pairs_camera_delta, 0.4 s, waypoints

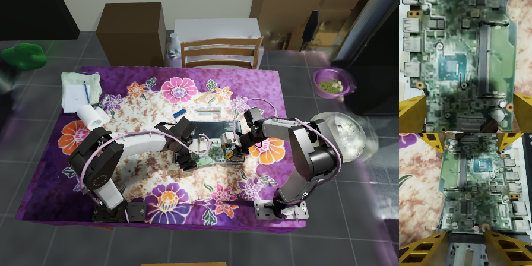R 115 79 928, -71 45 54, -17 -85 49, 37. L -28 98 930, 42 38 82, 17 85 -49, 87. Camera 896, -1 -49 -87

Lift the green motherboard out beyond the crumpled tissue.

R: position x=-9 y=-27 z=-35 grip=-11 | L: position x=-9 y=-28 z=-35 rotation rx=-0.1 ry=+0.2 rz=+0.5 grip=-11
